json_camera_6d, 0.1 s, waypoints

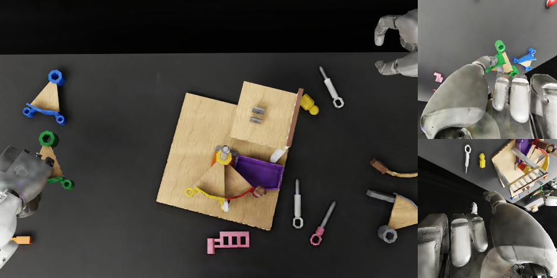R 307 -153 828, -26 17 95, -8 98 -20, 30, tips -50 -75 196, -46 -113 196, -26 -77 96, -8 -80 90, 10 -86 79. L -324 80 893, -22 13 97, 10 -98 16, 2, tips -41 90 187, -40 98 187, -25 79 99, -6 81 93, 14 87 84. Camera 1030, 0 -20 -98
{"right": {"position": [0.307, -0.153, 0.828], "rotation": [0.963, 0.126, 0.238, -0.079, 0.977, -0.200], "gripper": 0.030, "thumb": [-0.050, -0.075, 0.196], "index": [-0.046, -0.113, 0.196], "middle": [-0.026, -0.077, 0.096], "ring": [-0.008, -0.080, 0.090], "little": [0.010, -0.086, 0.079]}, "left": {"position": [-0.324, 0.080, 0.893], "rotation": [-0.970, -0.136, -0.203, 0.104, -0.982, 0.160], "gripper": 0.002, "thumb": [-0.041, 0.090, 0.187], "index": [-0.040, 0.098, 0.187], "middle": [-0.025, 0.079, 0.099], "ring": [-0.006, 0.081, 0.093], "little": [0.014, 0.087, 0.084]}}

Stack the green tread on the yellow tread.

{"right": {"position": [0.308, -0.153, 0.828], "rotation": [0.963, 0.127, 0.239, -0.079, 0.976, -0.201], "gripper": 0.031, "thumb": [-0.049, -0.075, 0.196], "index": [-0.046, -0.111, 0.196], "middle": [-0.026, -0.077, 0.096], "ring": [-0.008, -0.080, 0.090], "little": [0.010, -0.086, 0.079]}, "left": {"position": [-0.257, 0.040, 0.865], "rotation": [-0.913, -0.390, -0.122, 0.379, -0.919, 0.106], "gripper": 0.000, "thumb": [-0.041, 0.090, 0.187], "index": [-0.040, 0.098, 0.187], "middle": [-0.025, 0.079, 0.099], "ring": [-0.006, 0.081, 0.093], "little": [0.014, 0.087, 0.084]}}
